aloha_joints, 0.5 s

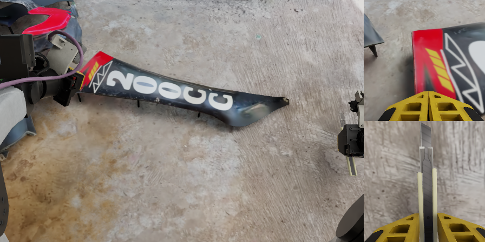R joints -39 103 71 -45 -10 -35, 307 -442 68, 28 -1 -96, -5 -100 -1, 15. L joints 3 110 68 -9 29 26, 472 169 83, 57 -47 -68, -59 -81 6, 0. Camera 4 11 856, 42 -9 -91, -4 -100 8
[0.046, 1.913, 1.188, -0.162, 0.513, 0.458, 0.00, -0.680, 1.801, 1.239, -0.784, -0.176, -0.609, 0.16]

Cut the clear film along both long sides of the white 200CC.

[0.043, 1.931, 1.170, -0.216, 0.464, 0.459, 0.00, -0.680, 1.758, 1.256, -0.824, -0.185, -0.607, 0.00]
